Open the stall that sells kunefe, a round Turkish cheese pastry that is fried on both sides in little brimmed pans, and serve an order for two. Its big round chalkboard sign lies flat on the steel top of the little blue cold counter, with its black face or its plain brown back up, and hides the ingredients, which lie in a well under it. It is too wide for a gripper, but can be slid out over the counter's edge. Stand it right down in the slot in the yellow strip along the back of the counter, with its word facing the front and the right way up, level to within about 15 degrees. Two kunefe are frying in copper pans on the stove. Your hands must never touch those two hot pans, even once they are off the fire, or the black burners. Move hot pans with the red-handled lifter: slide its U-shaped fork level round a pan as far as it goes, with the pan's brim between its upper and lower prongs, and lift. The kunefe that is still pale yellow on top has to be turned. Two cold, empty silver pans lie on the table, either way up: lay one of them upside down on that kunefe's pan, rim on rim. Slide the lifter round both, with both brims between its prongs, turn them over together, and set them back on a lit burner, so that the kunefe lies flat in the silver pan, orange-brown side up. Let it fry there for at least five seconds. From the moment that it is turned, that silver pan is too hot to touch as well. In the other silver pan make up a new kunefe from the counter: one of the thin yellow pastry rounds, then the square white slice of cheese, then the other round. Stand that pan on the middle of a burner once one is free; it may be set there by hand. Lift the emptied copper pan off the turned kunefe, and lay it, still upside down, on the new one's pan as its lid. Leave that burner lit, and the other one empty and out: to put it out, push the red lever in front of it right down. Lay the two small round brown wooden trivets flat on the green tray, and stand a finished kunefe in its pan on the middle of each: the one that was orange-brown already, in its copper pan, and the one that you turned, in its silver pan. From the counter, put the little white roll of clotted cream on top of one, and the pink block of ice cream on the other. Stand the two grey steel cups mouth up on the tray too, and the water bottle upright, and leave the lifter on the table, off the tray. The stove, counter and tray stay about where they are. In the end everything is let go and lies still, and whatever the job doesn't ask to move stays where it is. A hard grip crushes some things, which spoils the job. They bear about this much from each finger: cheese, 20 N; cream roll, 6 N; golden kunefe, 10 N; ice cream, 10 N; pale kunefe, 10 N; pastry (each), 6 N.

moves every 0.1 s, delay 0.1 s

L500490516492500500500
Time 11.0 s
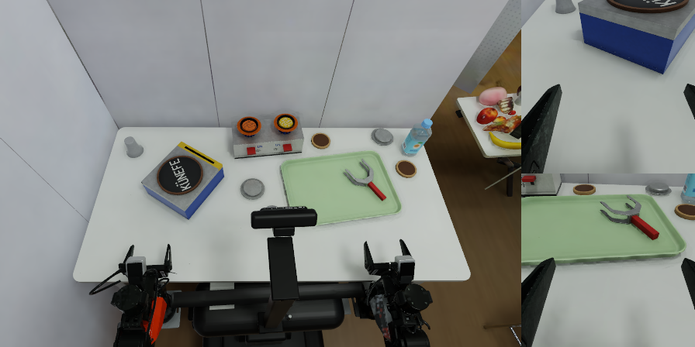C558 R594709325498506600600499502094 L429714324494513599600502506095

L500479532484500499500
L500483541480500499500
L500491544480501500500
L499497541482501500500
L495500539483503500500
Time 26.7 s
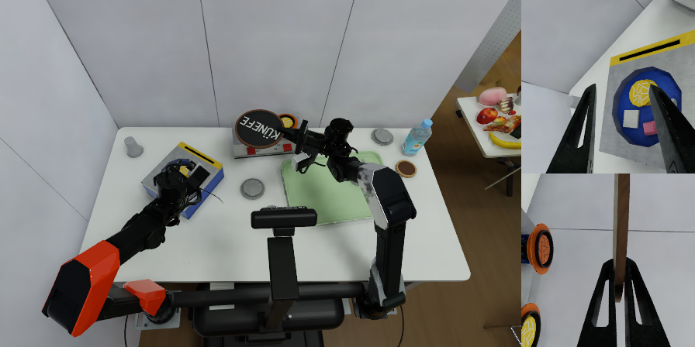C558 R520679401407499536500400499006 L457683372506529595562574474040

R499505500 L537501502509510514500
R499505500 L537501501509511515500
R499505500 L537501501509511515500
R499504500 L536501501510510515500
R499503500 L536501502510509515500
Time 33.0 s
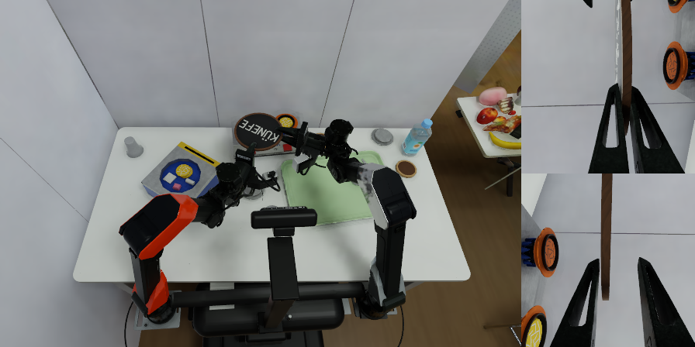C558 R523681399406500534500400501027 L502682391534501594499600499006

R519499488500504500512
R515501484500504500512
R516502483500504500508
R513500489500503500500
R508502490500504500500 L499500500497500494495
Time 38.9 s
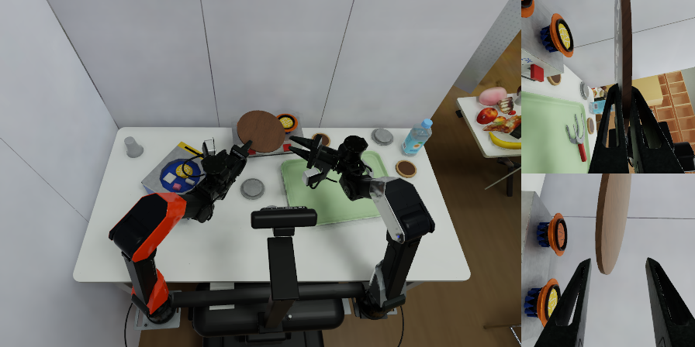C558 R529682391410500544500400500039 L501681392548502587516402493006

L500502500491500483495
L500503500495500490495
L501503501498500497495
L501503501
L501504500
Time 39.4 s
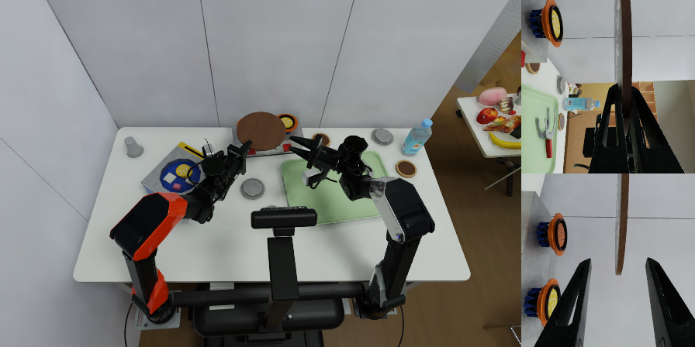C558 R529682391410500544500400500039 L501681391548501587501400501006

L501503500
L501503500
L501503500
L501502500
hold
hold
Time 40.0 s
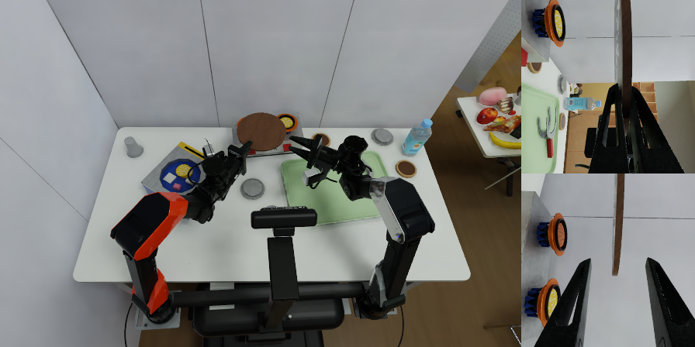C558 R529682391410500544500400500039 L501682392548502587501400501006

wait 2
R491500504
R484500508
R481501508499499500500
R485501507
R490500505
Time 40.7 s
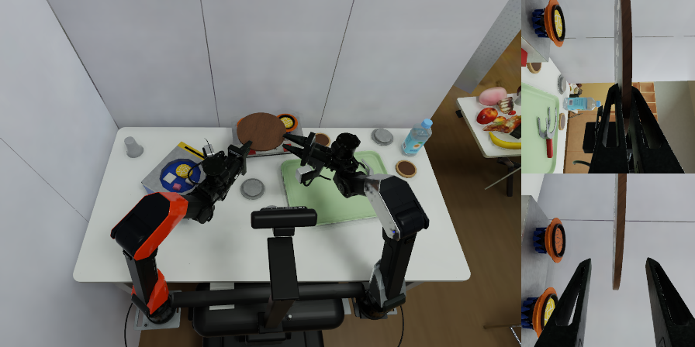C558 R524682394410500544500400500039 L501682392548502587501400501006

R492500504
R493500504
R492500504
R493500503
R495500502
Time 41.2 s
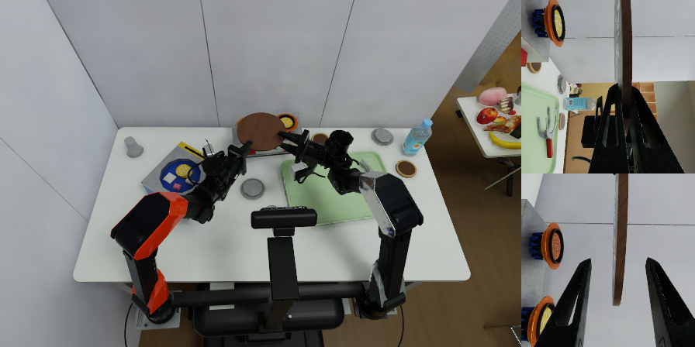C558 R520681396410500544500400500039 L501682392548502587501400501006

R495501502
R495501503
R496501502499500500462
R498500501499500500462
R499499500500500500475
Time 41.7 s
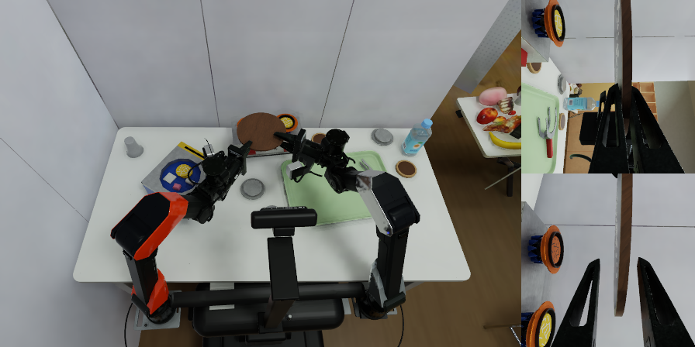C558 R518682397410500544500400501006 L501682392548502587501400502006

R500499500500500500495
R500500499
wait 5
L500500500501500500522
L500500500501500500522
L500501500500500500516
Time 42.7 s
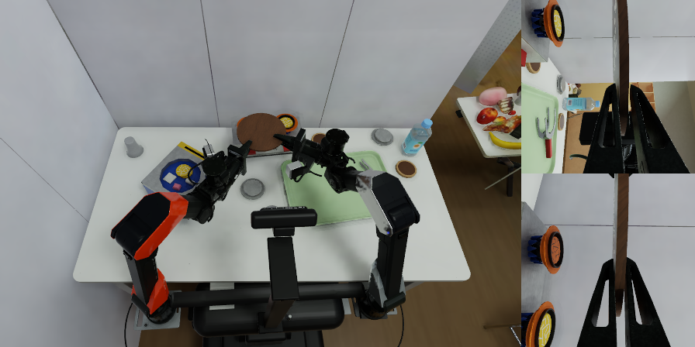C558 R518682396410501544500400501005 L501681392548500588500400500024

L500503500
hold
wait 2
L492501488
L484501475500500501500
L485498478
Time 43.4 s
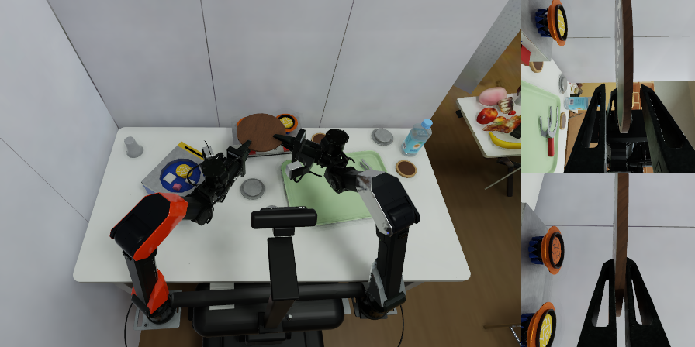C558 R518682396410501544500400501005 L498684388549503587502400503025

L482493481501502504500
L475496482501502508500
R491502501493501504496 L466498486500502513500
R482503501486502508496 L463498490500502516500
R474505500483501509496 L461498494500502518500
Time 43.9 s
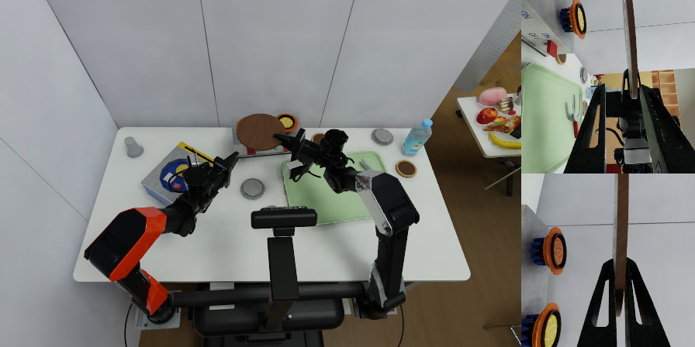C558 R516683397411501546505401511005 L487685381552513585520402503025

R473504500483501509496 L462497494500502518500
R475504501483502509496 L462496495501502517500
R475504500484501509496 L462496494501502517500
R475504500484501509496 L462498495500502517500
R475504500483502509496 L463498495500502518500
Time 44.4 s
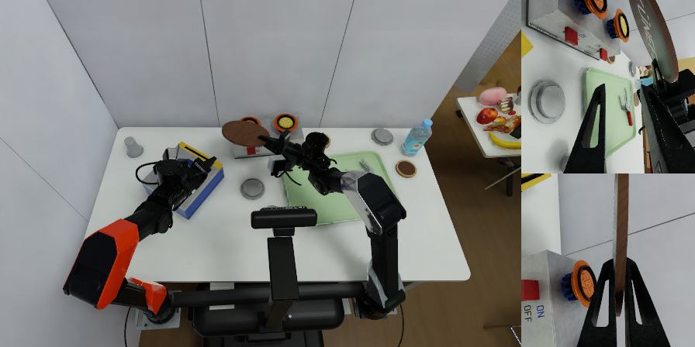C558 R504685397413501549521411540005 L470687377550532581552414502025

R474505500483502509496 L463498495500502518500
R474504500483501509496 L463498495500502518500
R474504500483501509496 L462499495500502518500
R475504500483502509496 L463500495500502517500
R474504500483502509496 L463500495500501517500
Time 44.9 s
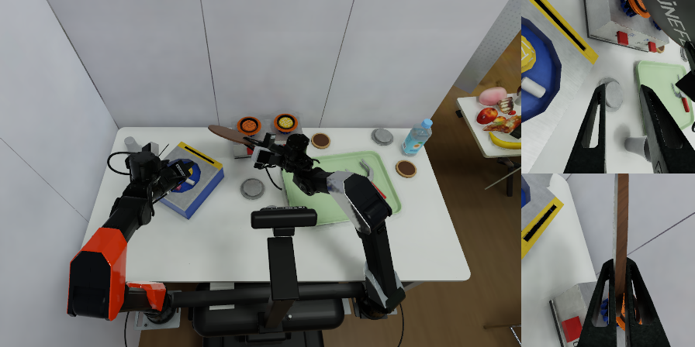C558 R492687397415504552536432564005 L453689375542549577577436499025

R474503500484502509496 L464501495499501518500
R474503500484502509496 L464501495499502518500
R474504500483501509496 L464501496499502518500
R474503500483501509496 L463503496499502518500
R475503500483502509496 L464503496499502518500
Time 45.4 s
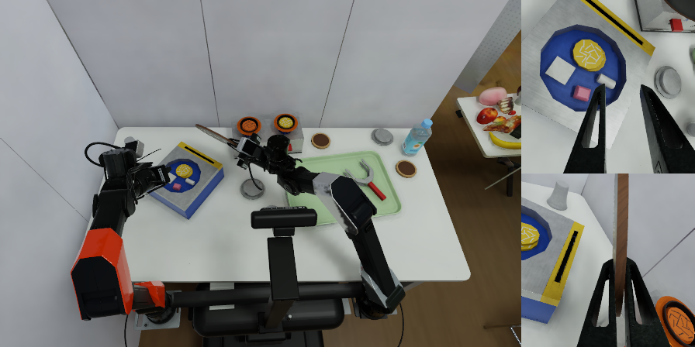C558 R481689397416508553547461579005 L436690371527561574594466494025

R475503500483502509496 L464503496498502518500
R476503499485501508496 L466503497498501517500
R483501500491501505496 L477502498499500510500
R487501500493501504496 L481502498499500508500
R489501500493501505496 L481502497499501509500
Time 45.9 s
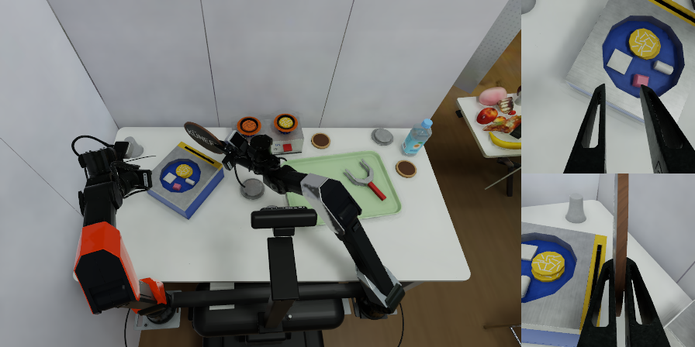C558 R472692398417511554553486584005 L423691369515568572599489490025

R489501500493501504496 L482502498499500509500
R490502500494501503496 L485502498499500507500
R492501500496500502496 L489501498500500505500
R493501500497500502496 L493501499
R494502500497500502496 L497501500
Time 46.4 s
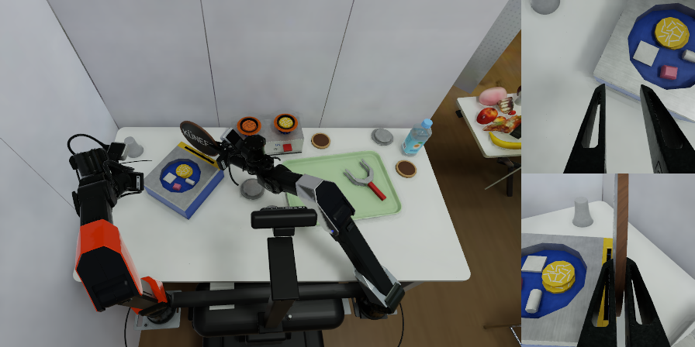C558 R468693398417512554554496584005 L417691369509570571599499489025

R493504500498500502496
R494504500
R496503500
R497502500
R498500500
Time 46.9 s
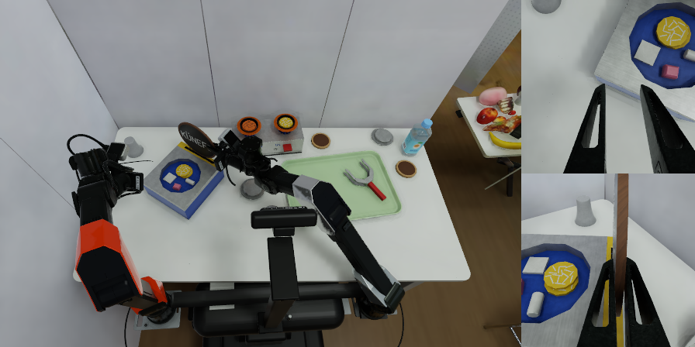C558 R466695398417513554554498584005 L417691368508570571599499489026

R498498500
R498497499
R499496499
R499497499
R499497499
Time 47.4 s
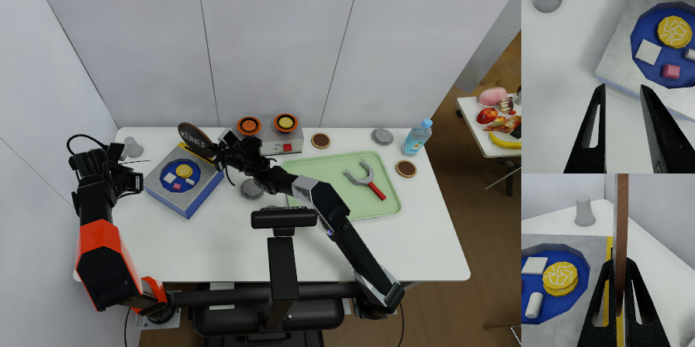C558 R466696398417513554554499584005 L417691368508570571599500489026

R499497499
R500498499
hold
hold
hold
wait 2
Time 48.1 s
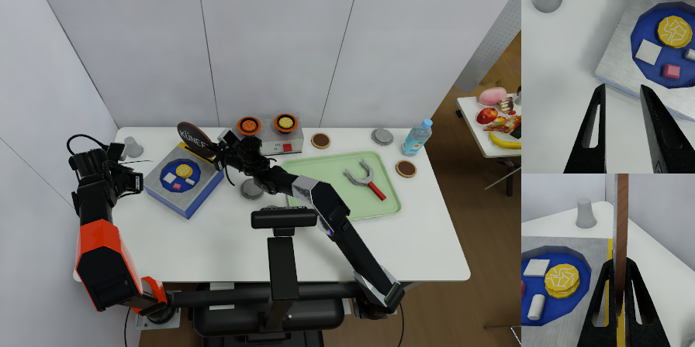C558 R465695398417512554554499584005 L417692368508570571599500489026

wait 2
R499500501500500501496
R499500502
R499501502500500502496
R499502502
R499503502
R499503501
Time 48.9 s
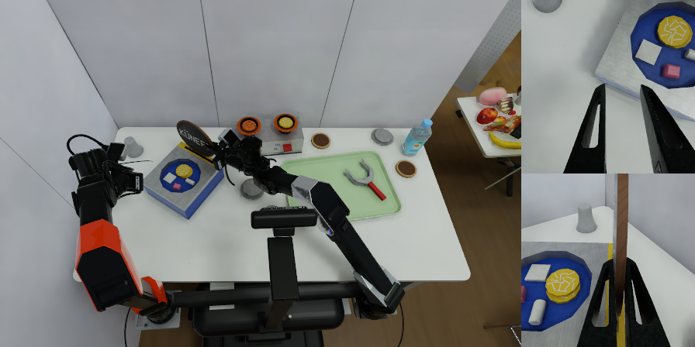C558 R465694398416510554554500584005 L417691368508570571599500489026

R500503501
hold
hold
hold
hold
hold
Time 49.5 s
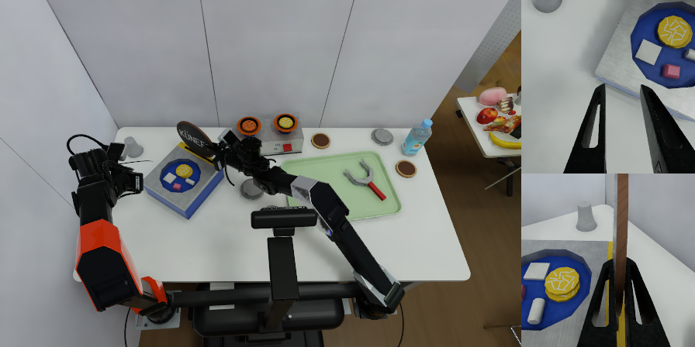C558 R465695399416510554554500584005 L417692368508570571599500489026

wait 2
R499502500
R499504500
R500505500
R500506500
R500507500
R500507500
R500507500
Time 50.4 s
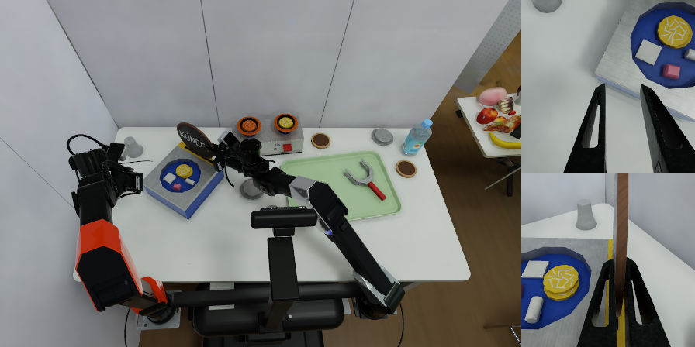C558 R465697399416510554554500584005 L417692368508570571599500489026

R500508500
R501506500
R501504500
R500502500
hold
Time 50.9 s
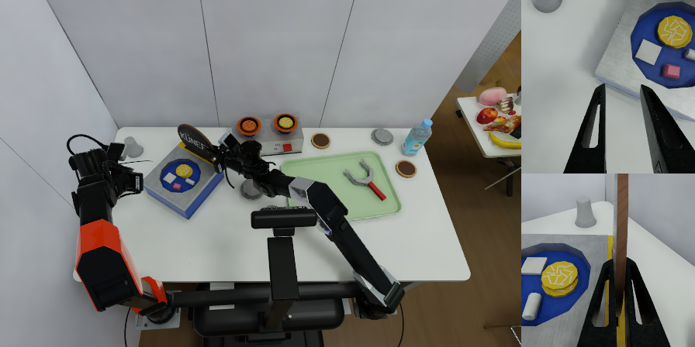C558 R465698399416510554554500584006 L417692368508570571599500489026

R500502499
hold
hold
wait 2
R500503500
R500506500
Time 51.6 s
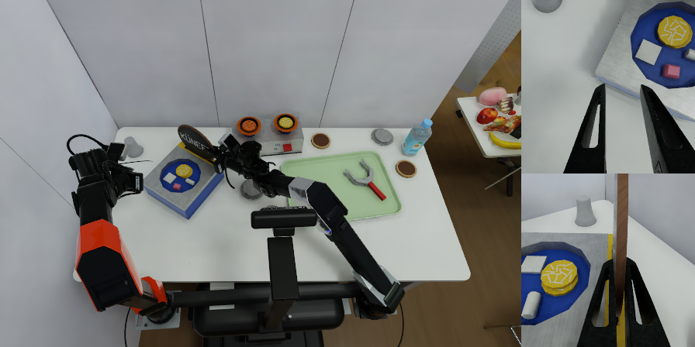C558 R465699399416510554554500584006 L417692368508570571599500489026

R500508500
R500510500
R500511500
R499511500
R499509500
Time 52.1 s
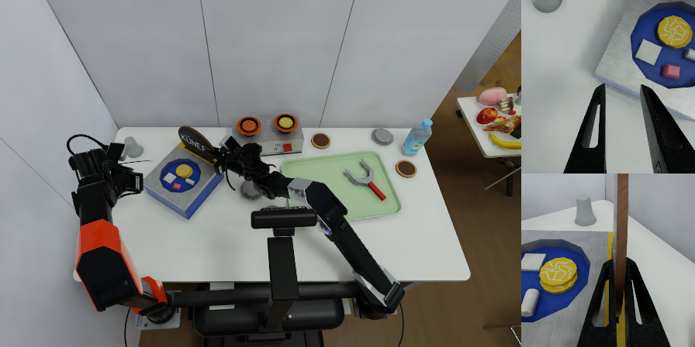C558 R465701399416509554554500584006 L417692368508570571599500489026

R500507500
R500505500500500500514
R500503500500500500514
R500503500500500500511
R500504500
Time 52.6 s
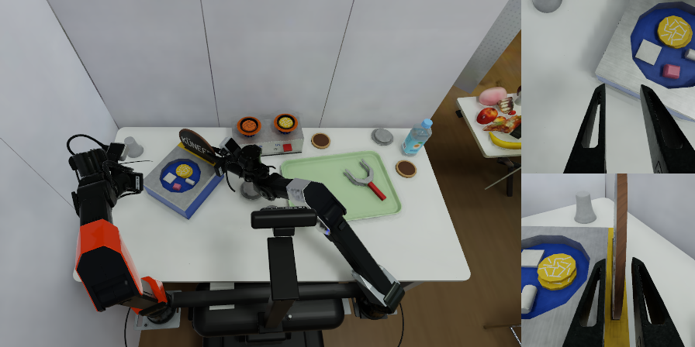C558 R465702399416508554554500584018 L417692368508570571599500489026

R500504500
R500502500
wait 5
R513500493
R526499485499501499500
R524497487
R528492495499503499500
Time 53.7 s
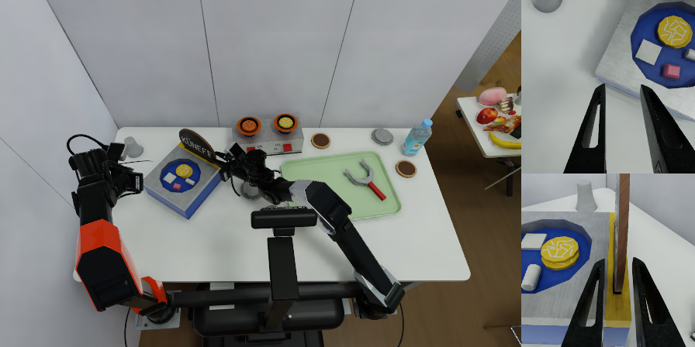C558 R471705394417511554555500584018 L417692368508570571599500489026

R534497500497505498500
R535501503495506497500
R535501507495507497500
R536502509494508496500
R539505512493509495500
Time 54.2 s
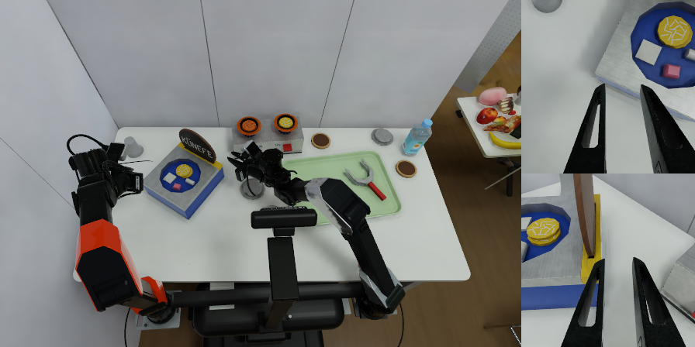C558 R486706396423520560562504578018 L417692368508570571599500489026

R528502509495506497500
R527501508495506497540
R532504509494507496540
R538505511493509495540
R528501510496507497540
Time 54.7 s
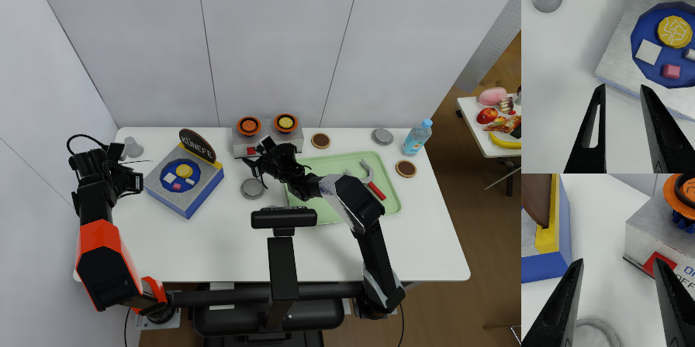C558 R502709401433533566572507569063 L417692368508570571599500489026

R526501508496506497530
R531504509494507496514
R539505512493509495500
R529501510496506497500
R527501509496506497500
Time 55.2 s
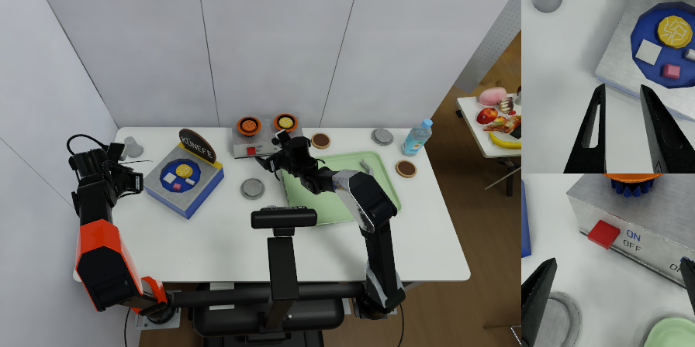C558 R516711406443543570580507560092 L417692368508570571599500489026

R531504509494507496500
R537504512493508496500
R528500510496507498500
R526500510496506497500
R530502509495507496500
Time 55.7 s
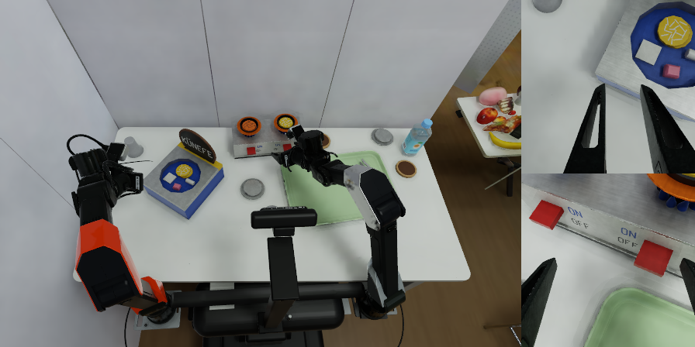C558 R529715410453554570586508551092 L417692368508570571599500489026

R538503513494509495500
R528501510496506497500
R526501509496506497500
R531504510494507496500
R537505512493508495500
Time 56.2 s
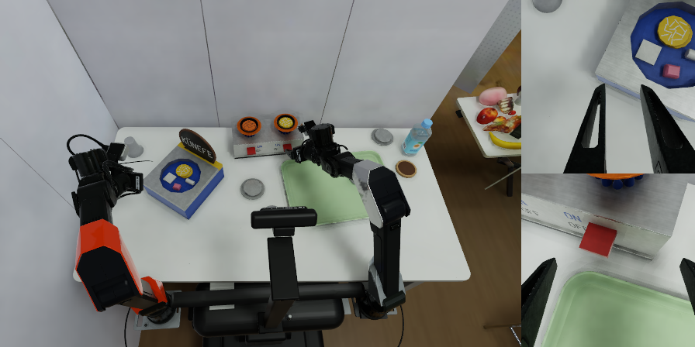C558 R543716414465564569591507540092 L417692368508570571599500489026

R528504511496506496500
R526504509496506496500
R530506510494507496500
R536506512493508495500
R529505510495506496500
